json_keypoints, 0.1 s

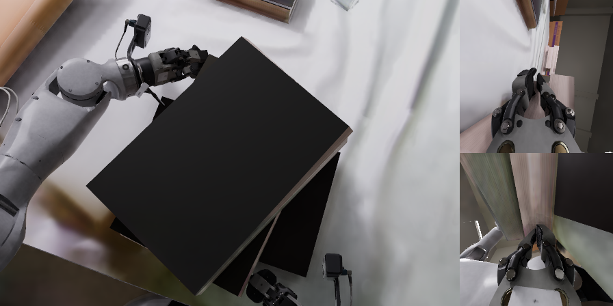R 237 -40 95, 35 91 -21, -7 -20 -98, 0. L 614 197 91, 67 -71 -24, 17 -18 97, 0. Camera 247 10 877, 24 8 -97, 33 -94 0
{"right": {"points": [195.0, -149.7, 119.6, 237.8, -38.1, 104.3, 236.4, -42.1, 84.7]}, "left": {"points": [534.0, 282.1, 120.4, 615.6, 195.7, 101.2, 612.3, 199.2, 81.7]}}

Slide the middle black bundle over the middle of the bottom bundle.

{"right": {"points": [189.3, -139.3, 126.3, 230.5, -26.8, 114.0, 229.2, -30.3, 94.4]}, "left": {"points": [537.0, 264.1, 127.8, 616.3, 175.0, 110.7, 613.3, 178.3, 91.2]}}
